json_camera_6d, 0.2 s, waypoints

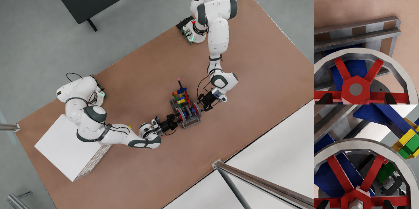R 171 98 1354, 84 -48 25, -28 -78 -56, 59. L 314 28 1355, -54 60 59, 40 80 -45, 59. Camera 1466, -1 -18 -98
{"right": {"position": [0.171, 0.098, 1.354], "rotation": [-0.462, -0.406, 0.788, -0.279, -0.777, -0.564], "gripper": 0.059}, "left": {"position": [0.314, 0.028, 1.355], "rotation": [0.739, 0.004, 0.673, 0.401, 0.801, -0.445], "gripper": 0.059}}

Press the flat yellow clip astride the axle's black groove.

{"right": {"position": [0.155, 0.106, 1.350], "rotation": [-0.463, -0.395, 0.793, -0.281, -0.784, -0.554], "gripper": 0.059}, "left": {"position": [0.324, 0.019, 1.353], "rotation": [0.750, -0.006, 0.662, 0.399, 0.802, -0.445], "gripper": 0.059}}
